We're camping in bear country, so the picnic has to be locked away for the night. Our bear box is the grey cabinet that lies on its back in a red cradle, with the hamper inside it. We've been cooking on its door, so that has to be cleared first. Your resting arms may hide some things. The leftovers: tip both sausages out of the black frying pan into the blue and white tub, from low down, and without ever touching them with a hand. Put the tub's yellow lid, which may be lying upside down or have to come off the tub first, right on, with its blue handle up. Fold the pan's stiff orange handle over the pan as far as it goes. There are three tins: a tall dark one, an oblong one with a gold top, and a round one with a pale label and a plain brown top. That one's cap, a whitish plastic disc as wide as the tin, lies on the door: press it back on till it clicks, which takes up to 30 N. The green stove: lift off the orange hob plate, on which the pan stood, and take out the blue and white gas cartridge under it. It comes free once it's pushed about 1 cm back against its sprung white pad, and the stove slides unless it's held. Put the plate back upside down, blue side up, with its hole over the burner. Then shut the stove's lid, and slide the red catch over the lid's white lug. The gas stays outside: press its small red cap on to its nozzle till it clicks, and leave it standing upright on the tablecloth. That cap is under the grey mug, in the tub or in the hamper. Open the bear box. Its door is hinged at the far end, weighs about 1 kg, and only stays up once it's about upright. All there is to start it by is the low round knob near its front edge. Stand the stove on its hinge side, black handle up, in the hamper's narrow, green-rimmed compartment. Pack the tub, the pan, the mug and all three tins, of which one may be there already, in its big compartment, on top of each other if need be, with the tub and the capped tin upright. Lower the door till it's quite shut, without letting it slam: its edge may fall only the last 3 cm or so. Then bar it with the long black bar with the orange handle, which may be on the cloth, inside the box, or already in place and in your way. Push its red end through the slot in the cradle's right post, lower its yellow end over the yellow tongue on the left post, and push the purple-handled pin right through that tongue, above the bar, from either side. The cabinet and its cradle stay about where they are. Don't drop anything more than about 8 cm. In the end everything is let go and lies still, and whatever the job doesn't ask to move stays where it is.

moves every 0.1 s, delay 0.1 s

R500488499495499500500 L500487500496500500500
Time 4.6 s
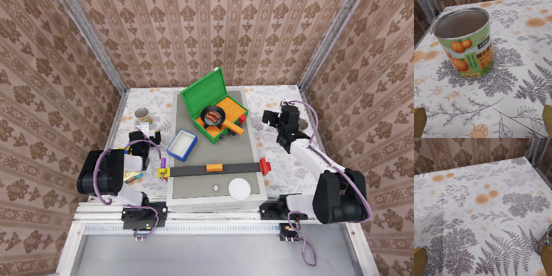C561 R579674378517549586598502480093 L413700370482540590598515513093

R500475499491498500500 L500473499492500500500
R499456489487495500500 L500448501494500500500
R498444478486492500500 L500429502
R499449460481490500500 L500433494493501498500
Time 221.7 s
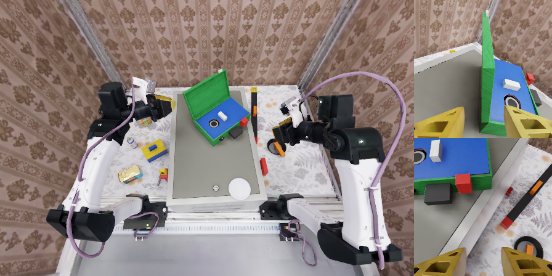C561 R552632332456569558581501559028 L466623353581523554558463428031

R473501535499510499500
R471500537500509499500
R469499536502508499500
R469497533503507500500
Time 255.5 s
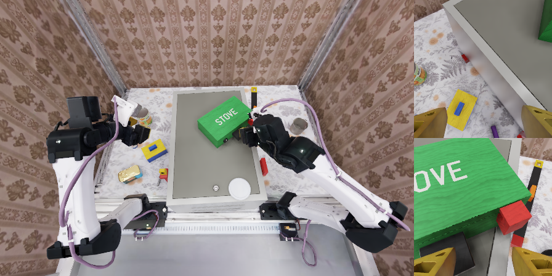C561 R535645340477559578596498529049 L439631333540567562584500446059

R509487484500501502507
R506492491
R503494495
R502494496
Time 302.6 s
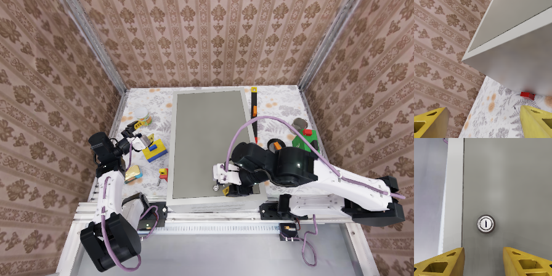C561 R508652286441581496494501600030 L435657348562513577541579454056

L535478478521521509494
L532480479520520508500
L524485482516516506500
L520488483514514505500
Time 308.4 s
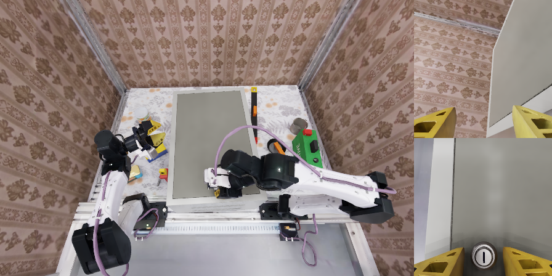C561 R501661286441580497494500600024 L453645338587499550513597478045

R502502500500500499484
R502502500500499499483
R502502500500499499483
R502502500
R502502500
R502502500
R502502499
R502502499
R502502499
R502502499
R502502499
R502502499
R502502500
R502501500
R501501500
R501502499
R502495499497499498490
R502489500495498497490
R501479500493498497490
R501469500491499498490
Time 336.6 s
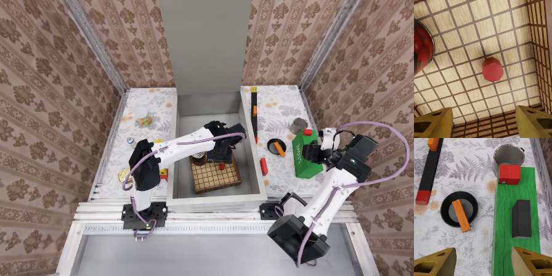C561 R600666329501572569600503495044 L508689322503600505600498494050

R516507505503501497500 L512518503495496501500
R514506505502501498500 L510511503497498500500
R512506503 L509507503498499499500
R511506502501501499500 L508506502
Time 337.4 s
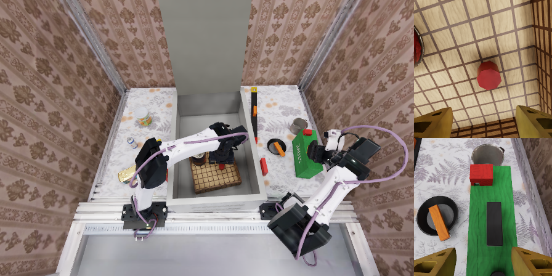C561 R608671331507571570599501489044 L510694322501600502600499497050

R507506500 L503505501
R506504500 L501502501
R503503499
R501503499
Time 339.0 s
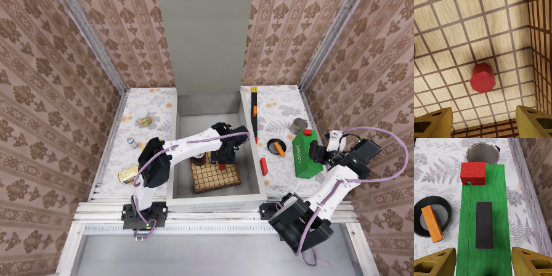C561 R611672331508570570599500489044 L512695322501600501600499497050

hold
L500505500500494499500
L500510500500488498500
L499519499500485499500
L497526498499484500500
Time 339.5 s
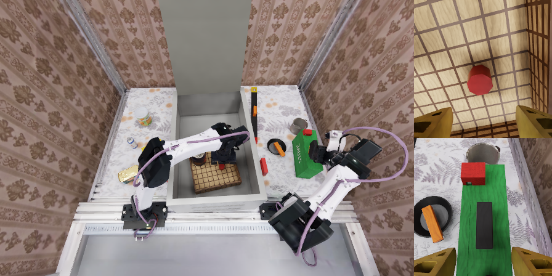C561 R611672331508570571599500489044 L512696323502600501600498502050

L498520499499488500500
L499519500500491499500
L499519500500494500500
L497518498499496501500
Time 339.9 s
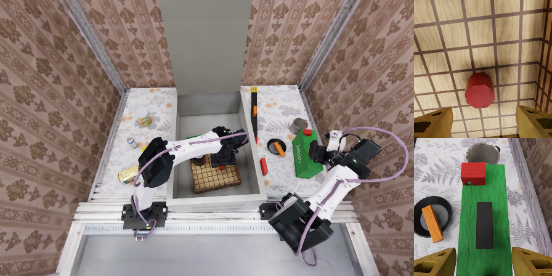C561 R611672331508570571599500489044 L512701323503600501599497513050

L497517499499497501500
L497516498
L496517498
L496515498
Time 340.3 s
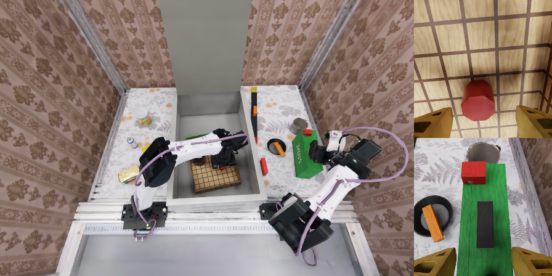C561 R611673331508571570599500489044 L513705323503600502599497516050

L495515498
L495515498
L495514497
L495511498
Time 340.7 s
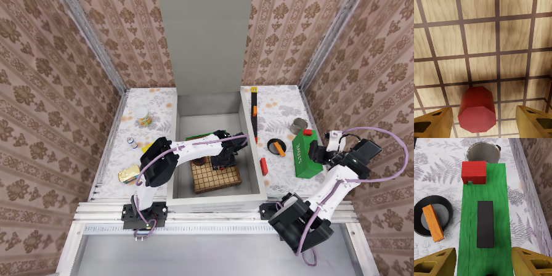C561 R611673331508571570599501489044 L513707323503600502599497516050

L495509498
L494508497
L494508497498500503500
L493508497498500503500
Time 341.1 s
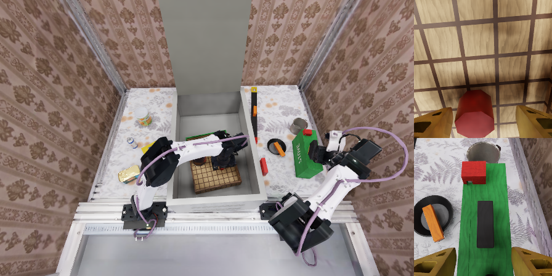C561 R611673331508571570599501489044 L513708323504600502599496516050

L494506497
L495503498
L497501499
L498500500
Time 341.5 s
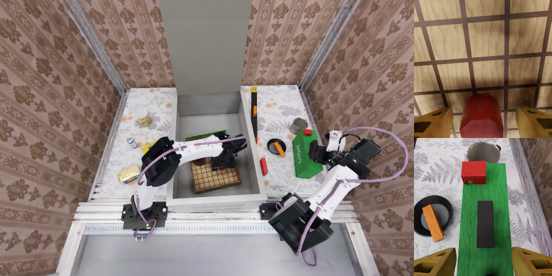C561 R611673331508571570599501489044 L512710322502600501599498516050

L498500500
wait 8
L499500499500500500460
L499499499500500500460
L499499499500500500469
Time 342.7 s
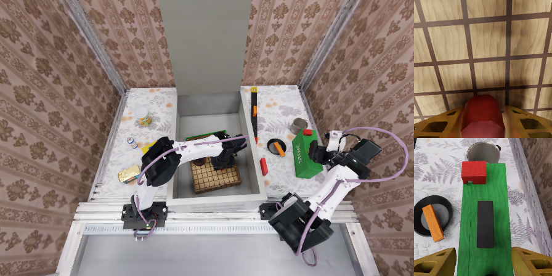C561 R611673331508571570599501489044 L512710322501600500599499516029

L499499500500500500474
L500499500500500500474
L500499499500500500474
L500490500
L500482500499501501490
L494462502501501498490
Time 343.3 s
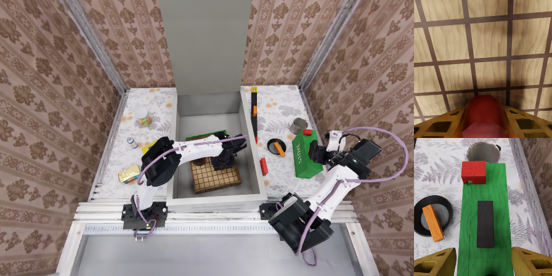C561 R611673331508571570599501489044 L511710322501600500599499516027

L491444505503501494490
L486428508506501490490
L483415510508502486490
L482411510509503485490
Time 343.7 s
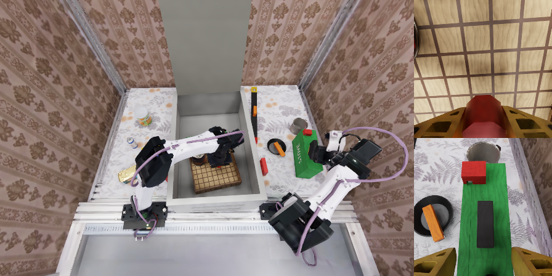C561 R611673331508571570599501489044 L507700323502600500598498517027

L481414509508504486490
L479419509508504487490
L475423508508505488490
L467427508509505490490
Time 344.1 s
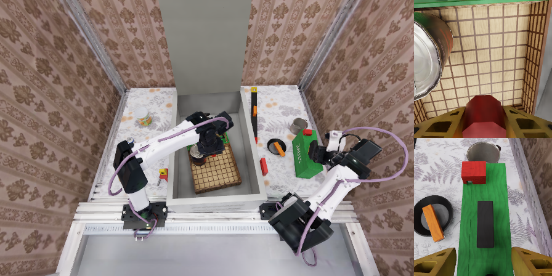C561 R611673331508571570599501489044 L501677327515599507597484516027

L462429509510505491490
L460440509509505493490
L460450509509506496490
L462459507508506497490
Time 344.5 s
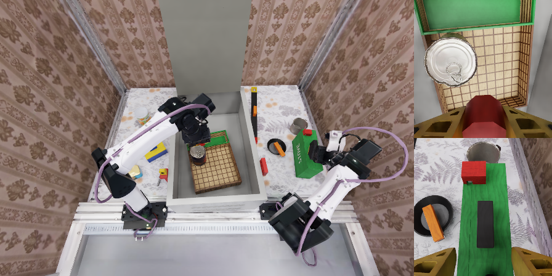C561 R611673331508571570599501489044 L488660332520597513596478515027

L462466507509506499490
L461468508509506499490
L460469509510506500490
L459473511510506501490
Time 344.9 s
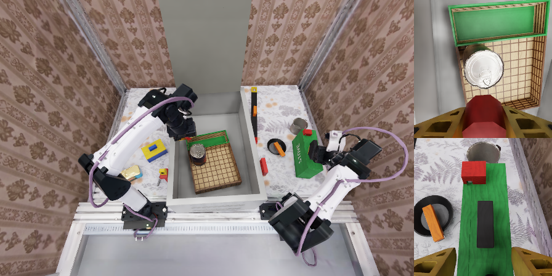C561 R611673331508571570599501489044 L475655335518597515597480514027

L459476511511506502490
L459479511511506503490
L458481511511505504490
L457484511510505505490
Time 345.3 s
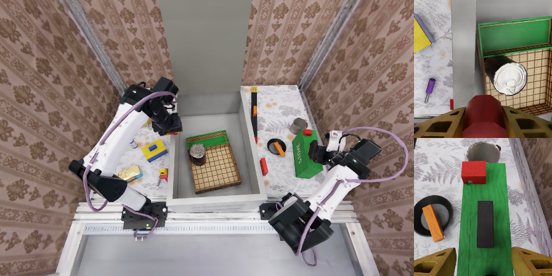C561 R611673331508571570599501489044 L461652339515597518598483512027

L456487512510505507490
L455489512509505508490
L455489512510505509490
L455489512510505509490
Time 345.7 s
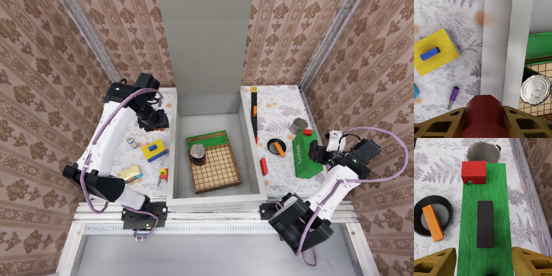C561 R611673331508571570599501489044 L448652344510597521598487512027

L454490512510505509490
L454490514510505509490
L455490514510505510490
L457495515510506509490
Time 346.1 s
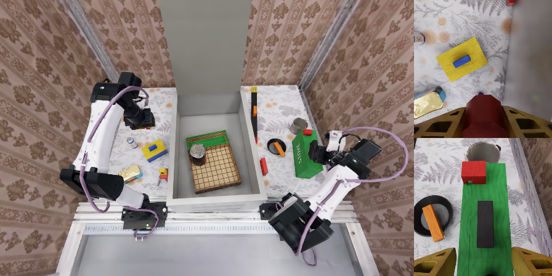C561 R611673331508571570599501489044 L433653346504598522599493512027

L458500517509506509490
L458503519508505508490
L461507520507506507490
L463514520505506506490
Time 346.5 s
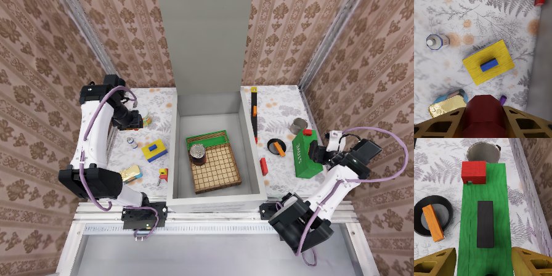C561 R611673331508571570599501489044 L419656347500598520599498511027

L465521520503506505490
L469527520501506504490
L472529520500506503490
L474531518499506502490
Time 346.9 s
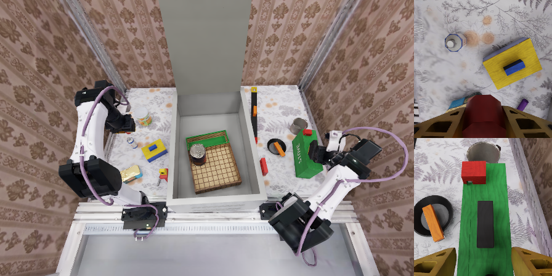C561 R611673331508571570599501489044 L409665347498599514600501510027

L475531517499505502490
L477530516499504501490
L480526516500504501490
L482521516501504501490
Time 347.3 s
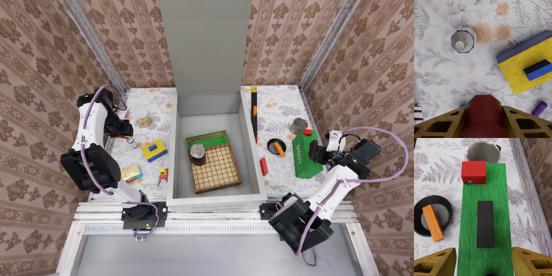C561 R611673331508571570599501489044 L402676347500600505600500508027

L486514515503504502490
L488511513503503502490
L490509513503503502490
L490510512502502501490
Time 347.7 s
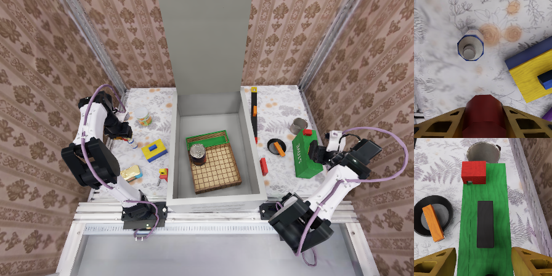C561 R611673331508571570599501489044 L399682348500600502600499506027

L490510511
L490509511502502502490
L491508511502502502490
L491508511502502502490
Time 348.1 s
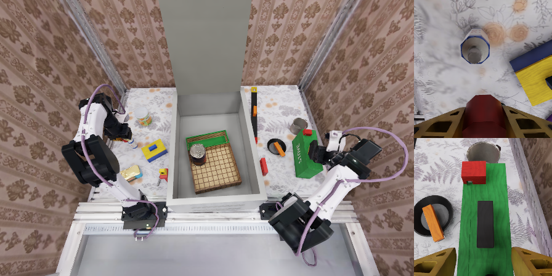C561 R611673331508571570599501489044 L397685348501600499600499506027

L491506511503501502490
L492503511503501502490
L493502510504501502490
L494501510504502502490
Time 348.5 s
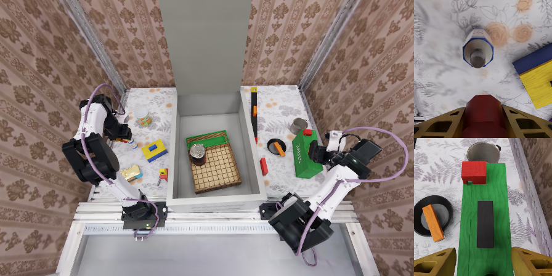C561 R611673331508571570599501489044 L396687348502600498600498506027

L494500510504502502490
L495500510504502502490
L495500509503501502490
L496500507503501502490
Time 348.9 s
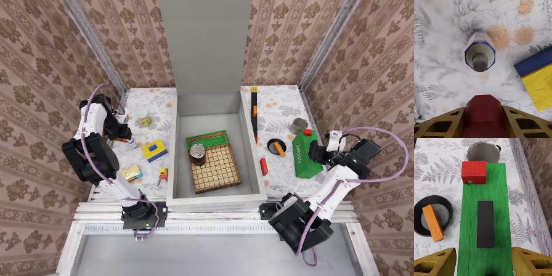C561 R611673331508571570599501489044 L395687350502600499600499505027

L497499505
L498498503
L499498501
hold
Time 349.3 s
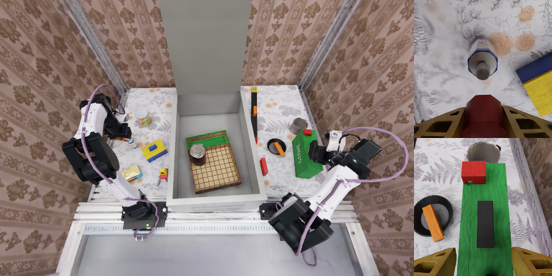C561 R611673331508571570599501489044 L395687351501600501600499504027

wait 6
L500500502
L500501504
L500503506
L499504509
L499505509
L500505510
L500505510
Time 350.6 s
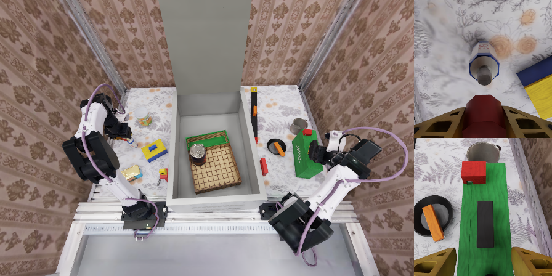C561 R611673331508571570599501489044 L394688352501600501600499504027

L500505510
L500505510
L501505510500500500490
L501503509
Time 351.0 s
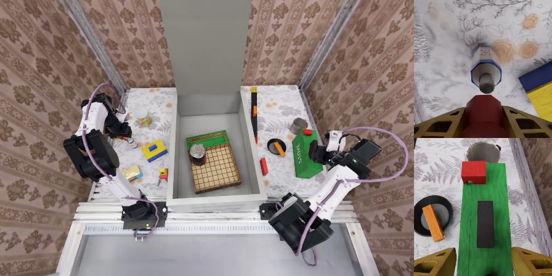C561 R611673331508571570599501489044 L394690354501600501600499504026

L501502507
L502502505
L502502504
L503501504
L503502504
L502501504
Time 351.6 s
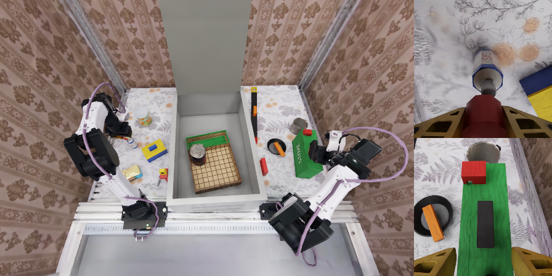C561 R611673331508571570599501489044 L394690355501600501600499504026

L501501503
hold
hold
hold
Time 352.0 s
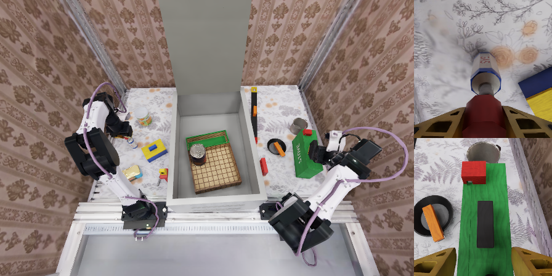C561 R611673331508571570599501489044 L394690355501600501600499504026

hold
L501500500
L501501501
L501502501
L502503501
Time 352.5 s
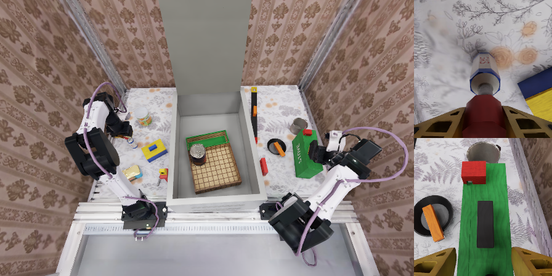C561 R611673331508571570599501489044 L394690356501600501600499504026

L501503501
L501503500
L501503499
L501503499
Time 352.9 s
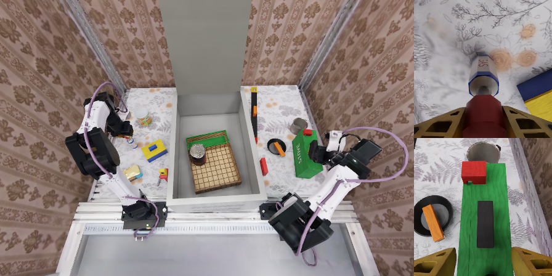C561 R611673331508571570599501489044 L394691356501600501600499504026

L501502499
L500502498
L500502498
L500502498
L500502498
L500502498
L500502498
L500502498
L500502498
L500502498
L500502498
L500502498
L500502498
L500503498
L500503498
L500502499
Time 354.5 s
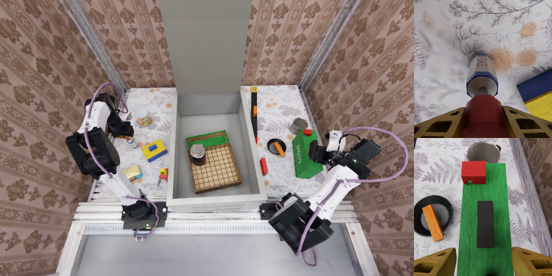C561 R611673331508571570599501489044 L395692356501600500600499504026

L500500500
hold
hold
hold
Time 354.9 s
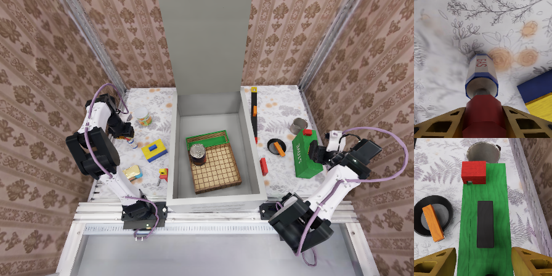C561 R611673331508571570599501489044 L395693356501600500600499504026

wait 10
L499498500
L499498500
L499498501
L498499501
L498500501
L498502501
L498503501
L499504500
L499503500
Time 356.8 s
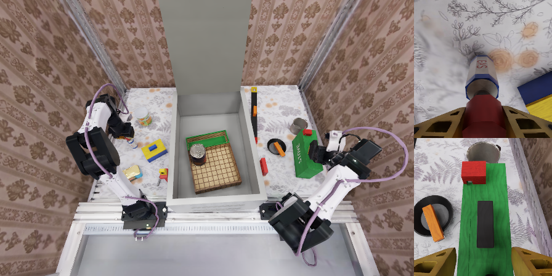C561 R611673331508571570599501489044 L395693356501600501600499504026

L499502500
hold
hold
hold
